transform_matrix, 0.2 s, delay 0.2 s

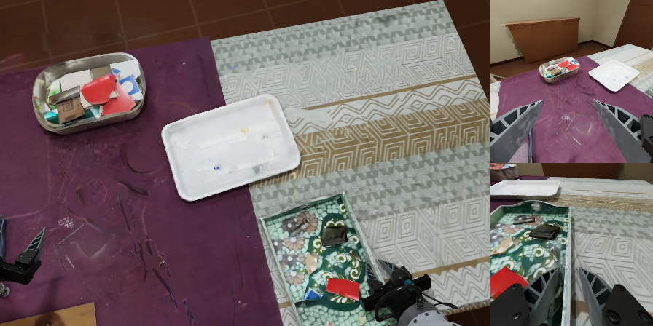R 242 -248 16, 73 14 -66, 19 -98 0, 28. L 362 400 216, 78 -30 -55, -38 -93 -3, 78. Camera 139 41 1005, 35 -5 -94, -13 -99 0
right matrix: 0.651 0.195 0.733 0.242 0.131 -0.981 0.144 -0.248 0.747 0.002 -0.664 0.016; gripper: 0.028
left matrix: 0.502 -0.376 0.779 0.362 -0.231 -0.926 -0.298 0.400 0.833 -0.030 -0.552 0.216; gripper: 0.078

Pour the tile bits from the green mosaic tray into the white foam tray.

right matrix: 0.654 0.200 0.729 0.241 0.133 -0.980 0.148 -0.248 0.744 0.000 -0.668 0.016; gripper: 0.000
